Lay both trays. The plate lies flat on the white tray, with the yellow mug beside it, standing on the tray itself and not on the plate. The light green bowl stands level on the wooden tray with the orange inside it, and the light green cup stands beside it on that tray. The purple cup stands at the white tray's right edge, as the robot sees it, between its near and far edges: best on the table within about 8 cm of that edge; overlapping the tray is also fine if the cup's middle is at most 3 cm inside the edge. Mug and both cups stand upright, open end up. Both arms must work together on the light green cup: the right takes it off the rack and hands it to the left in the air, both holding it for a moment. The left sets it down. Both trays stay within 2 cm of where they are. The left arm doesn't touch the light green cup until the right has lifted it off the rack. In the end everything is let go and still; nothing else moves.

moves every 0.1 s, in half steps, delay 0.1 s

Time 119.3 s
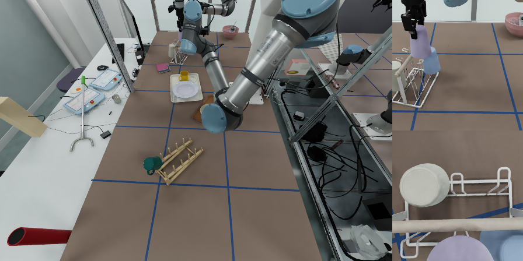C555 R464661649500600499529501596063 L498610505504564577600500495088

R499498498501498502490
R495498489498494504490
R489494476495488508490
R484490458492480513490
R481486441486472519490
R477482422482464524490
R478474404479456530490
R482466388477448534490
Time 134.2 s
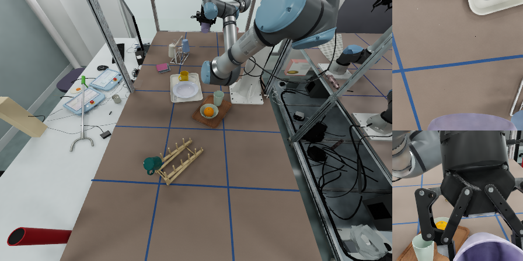C555 R525611590487551415401500516033 L515625576499585552401492511071

R508502497 L499504498500480488490
R506502498 L499504498499486491490
R503502498 L499504498499490496490
L499504498501494497490
L499504498
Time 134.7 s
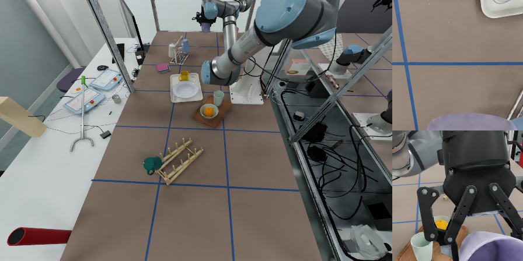C555 R526611590485552416401500517033 L515625576499585552400497503071

L500504500
L500506500
L500506500
L502504499
hold
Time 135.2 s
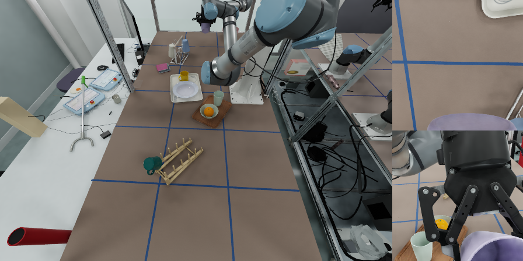C555 R526612590485552416401500517033 L515625576498585552400497502071

hold
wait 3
R498504494
R497508485
R497512478
R497514473
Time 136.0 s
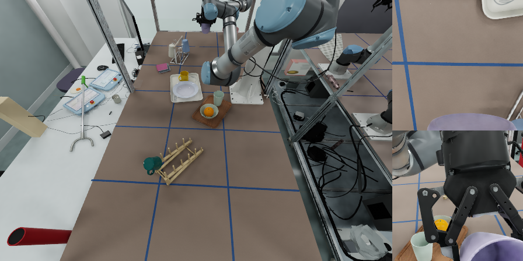C555 R526612589485552416401500517033 L515625576499585552400497502071

R498512475
R498512475
R497510478
R499510479
R498508482
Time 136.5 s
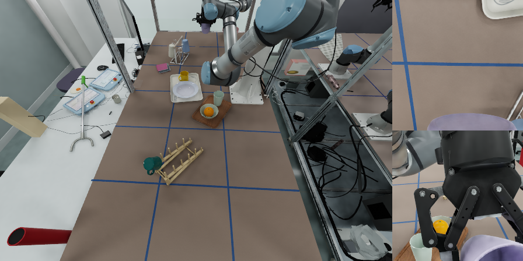C555 R525614585485552416401500517033 L515625576499585552400497502071

R498508482
R499508484
R499506484
R500506486
R498504487
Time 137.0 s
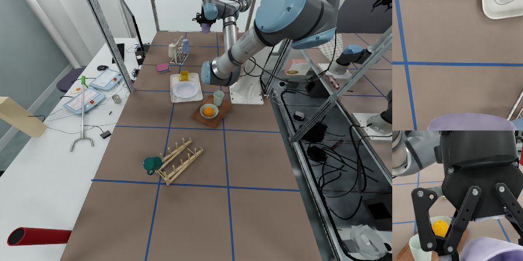C555 R525615583485552416401500517033 L515625576499585552400497502071

R500504488
R498504489
R499504491
R499504491
R499504491
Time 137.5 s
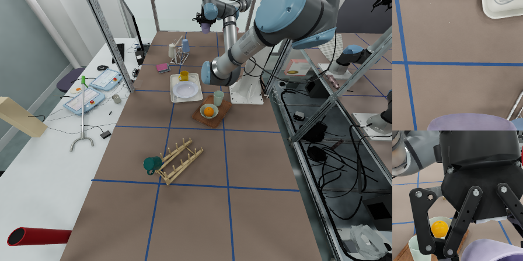C555 R525616582485552416401500517033 L515625576499585552400497502071

R499504491
R499502491
R500502493
R500502493
R502502492
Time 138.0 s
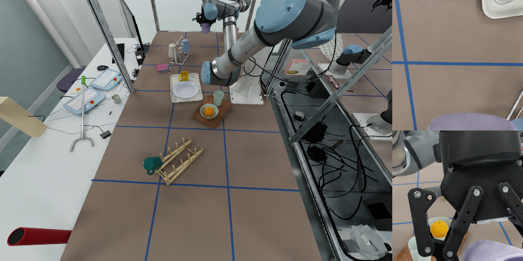C555 R524617581485552416401500517033 L515625576499585552400497502071

R502504492
R500502493500500500490
R499502496500500500490
R501500497500500500483
R501500497498500501483
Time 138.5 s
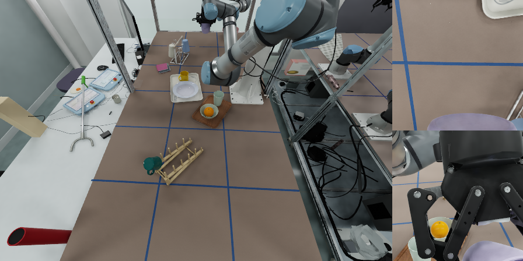C555 R524617580485552416401500517026 L515625576499585552400497502071

R500500500500500500483
R500500500500500500486
R500500500500500500481
R501500502500500500484
R501500502500500500488
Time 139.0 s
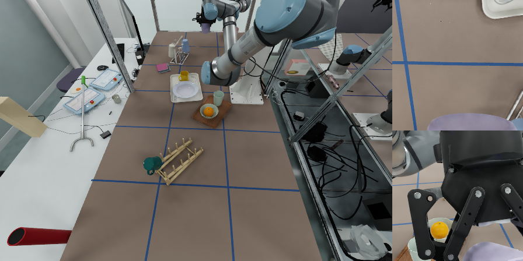C555 R524617580485552416401500517009 L515625576499585552400497502071

R501500502500500500491
R501500502500500500493
R501500502500500500493
R500500500500500500493
R500500500
L500500500500500500518
L499500498500500500518
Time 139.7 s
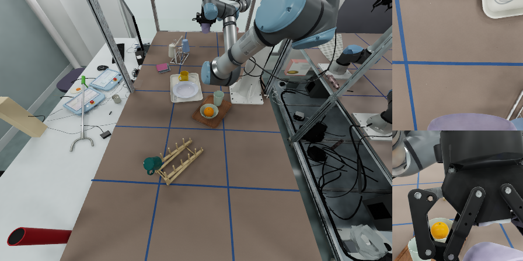C555 R525617580485552416401500517007 L515625576499585552400497502071

L499500498500500500518
L499500498500500500518
L500484488500500500517
R498500501500500500494 L500468478
R498500501500500500494 L501434454
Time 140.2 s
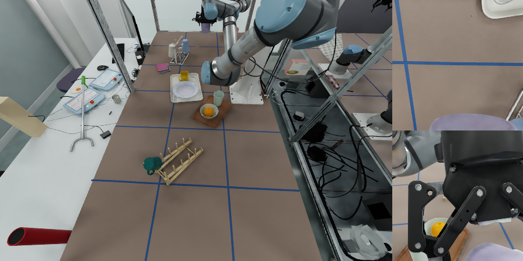C555 R525617580485552416401500517006 L515624575499585552400497502088

R498500501500500500494 L500406431
L498388406
L497380385
L495380372
L492384364
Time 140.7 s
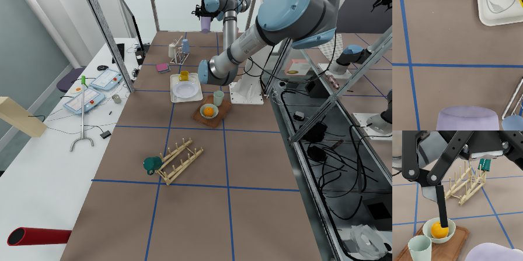C555 R524617580485552416401500517006 L514609563499585552400497502088

L495400379
L494416396
L498442427
L499464455
L501482476
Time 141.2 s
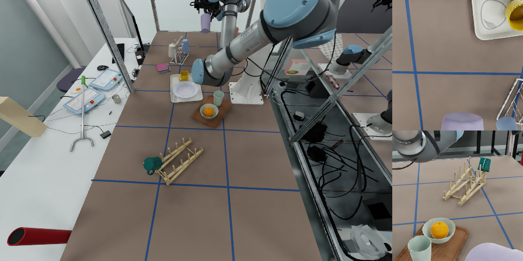C555 R524617580485552416401500517006 L514596548499585552400497502088

L501492487
L501498494
hold
hold
hold
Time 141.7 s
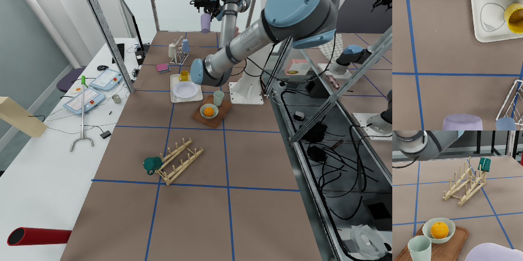C555 R524617580485552416401500517006 L514595546499585552400497502088

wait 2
R496504498
R480518494504502499494
R456538491510506501494
R424566485517510501494
R395596482525514502494
R373626481535516503494
R356656482544516502494
R350682486554514503494
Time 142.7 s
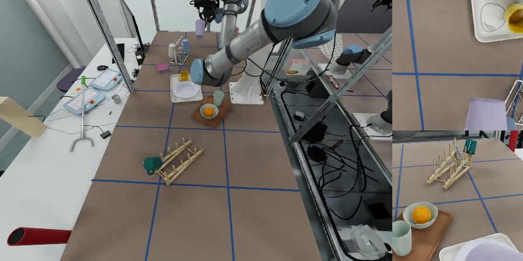C555 R510630577479561424403496523006 L514595546499585552400497502088

R351704492562510500494
R360720501569506500494
R375728513577502497494
R394728524580496495494
R417720533581490492494
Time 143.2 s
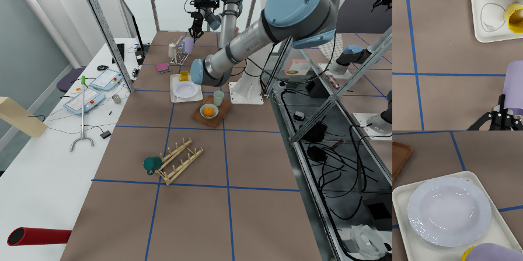C555 R489661577476583450404488525006 L514595546499585552400497502088

R438706541581486488494
R460684545577482486494
R477658546571482485494
R490630543561482484494
R498600537551484486494
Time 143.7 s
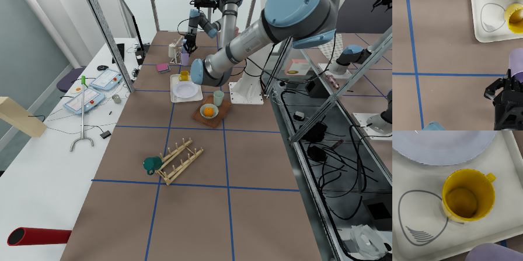C555 R481689583484598485402486512006 L514595546499585552400497502088

R501570528536486489494
R502544518523490492494
R502524511514494496494
R501514504508498497494
R501506502
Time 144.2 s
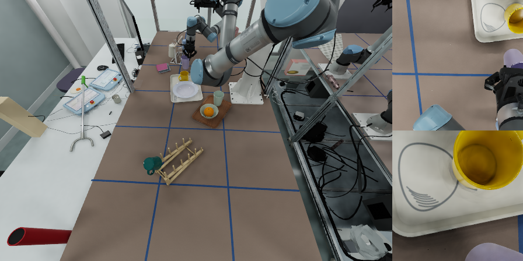C555 R481698587489599499401489505006 L514595546499585552400497502088

hold
hold
hold
hold
hold
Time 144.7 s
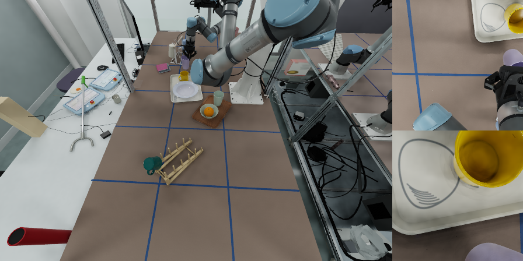C555 R481698587490599500401490505006 L514595546499585552400497502088

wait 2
R500508500
R500516500
R499524498
R498530501
R498534501
R499536503
R501536502
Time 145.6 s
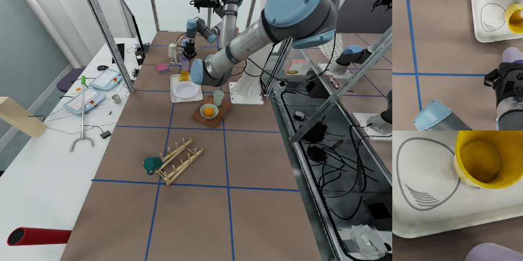C555 R481702586490599500401490505006 L514595546499585552400497502088

R501536502
R501534502
R501530502
R501522502
R499514503
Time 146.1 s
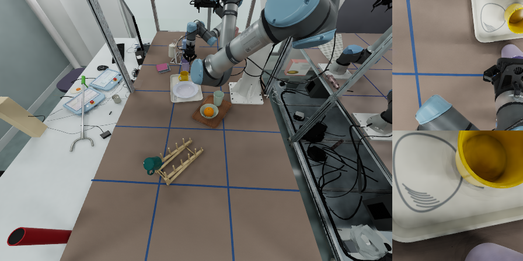C555 R481707586490599500401490505006 L514595546499585552400497502088

R499508503500500500518
R499504503500500500518
R501502502500500500518
R501502502500500500518
R504484502500500500511
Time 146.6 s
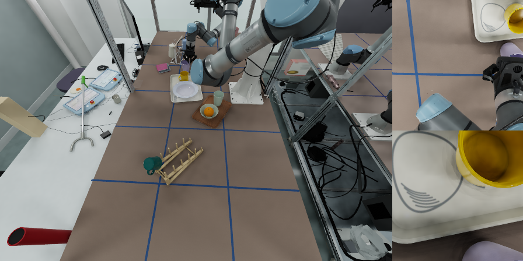C555 R481708586490599500401490505024 L514595546499585552400497502088

R504468502
R506428501
R504394502
R501362502500500500540
R501340502500500500540
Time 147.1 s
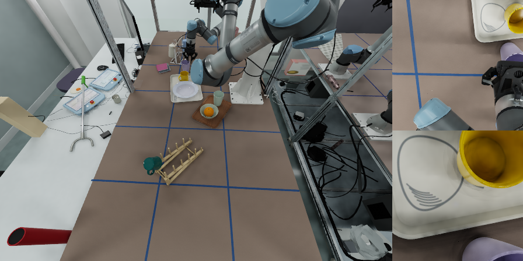C555 R482699587490599500401490505024 L514595546499585552400497502088

R500348500498500501540
R500364500498500501540
R500404500498500501540
R498438501500500500538
R497464499500500500524
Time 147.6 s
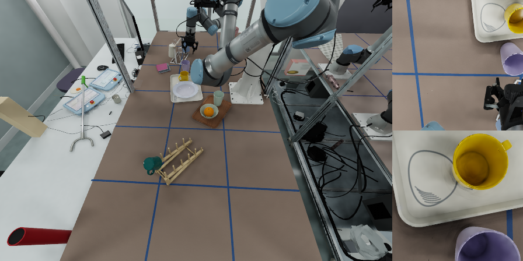C555 R482680587490599500401490505064 L514595546499585552400497502088

R497480499500500500524
R497488499500500500516
R499492498
R499494498
hold
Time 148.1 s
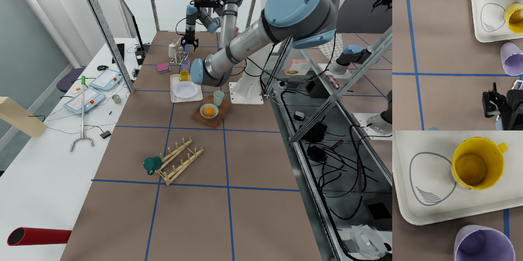C555 R482678587490599500401490505087 L514595546499585552400497502088

hold
hold
hold
hold
hold
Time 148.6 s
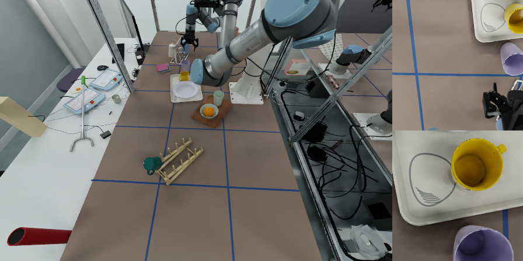C555 R482678587490599500401490505087 L514595546499585552400497502088

hold
hold
hold
hold
hold
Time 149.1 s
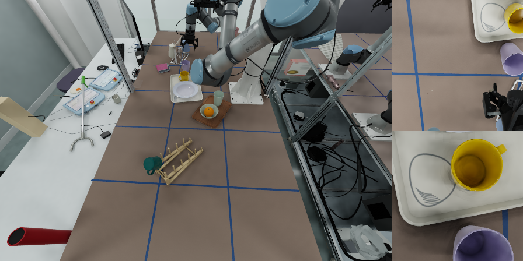C555 R482678586490599500401490505087 L514595546499585552400497502088

hold
hold
hold
hold
hold
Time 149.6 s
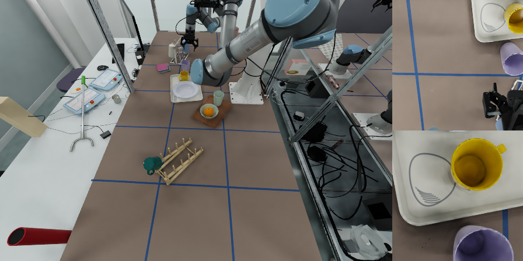C555 R482678587490599500401490505087 L514595546499585552400497502088

done
